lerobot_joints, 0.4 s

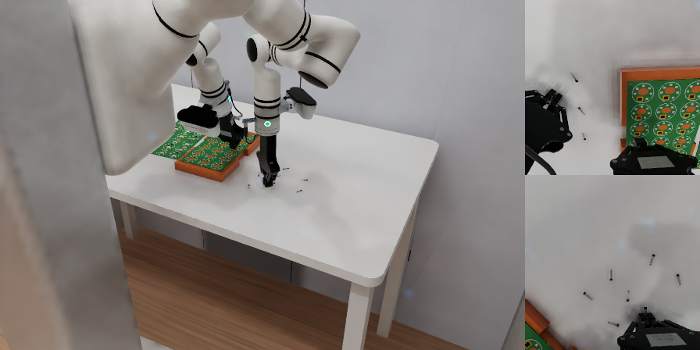R joints 46 101 -132 -76 51 79 97, 300 -160 8, 0 0 -100, -67 -74 0, 5. L joints -86 -120 159 57 -50 -62 83, 368 -30 43, 42 0 -91, -1 100 0, 1. Camera -561 -571 642, 75 37 -54, 44 -90 0
{"right_j1.pos": 46.4, "right_j2.pos": 100.6, "right_j3.pos": -132.5, "right_j4.pos": -75.6, "right_j5.pos": 51.4, "right_j6.pos": 79.2, "right_j7.pos": 97.3, "right_grip.pos": 9, "left_j1.pos": -85.9, "left_j2.pos": -120.0, "left_j3.pos": 159.5, "left_j4.pos": 57.2, "left_j5.pos": -49.9, "left_j6.pos": -62.5, "left_j7.pos": 82.7, "left_grip.pos": 1}

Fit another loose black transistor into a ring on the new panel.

{"right_j1.pos": 45.5, "right_j2.pos": 100.1, "right_j3.pos": -132.8, "right_j4.pos": -76.7, "right_j5.pos": 51.1, "right_j6.pos": 78.5, "right_j7.pos": 96.1, "right_grip.pos": 0, "left_j1.pos": -85.6, "left_j2.pos": -120.5, "left_j3.pos": 159.7, "left_j4.pos": 56.4, "left_j5.pos": -49.7, "left_j6.pos": -61.9, "left_j7.pos": 82.9, "left_grip.pos": 0}
